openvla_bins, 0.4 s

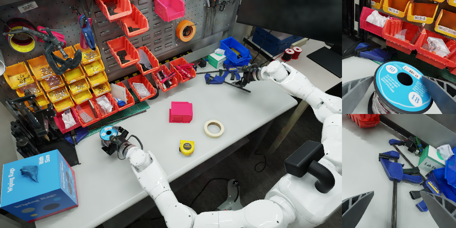R 410 -224 1473, -52 -2 85, 47 -84 27, 80. L -329 112 1240, -69 -36 63, 60 -77 21, 81. Camera 1125, 1 -61 -79

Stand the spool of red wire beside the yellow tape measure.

128 128 128 128 128 128 255 138 127 129 128 128 128 255
